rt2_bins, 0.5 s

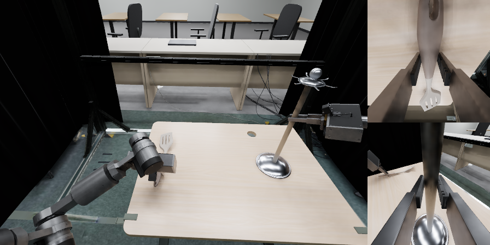R 656 -391 257, 55 78 -32, 82 -58 0, 18. L 586 104 19, 36 -5 -93, 10 99 -2, 23. Base. Head 0 38. Camera 138 1 624, 80 0 -61, 1 -100 1

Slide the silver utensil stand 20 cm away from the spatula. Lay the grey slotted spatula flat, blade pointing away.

0 129 128 128 129 128 129 124 128 128 128 128 128 128 126 128 128 128 128 128
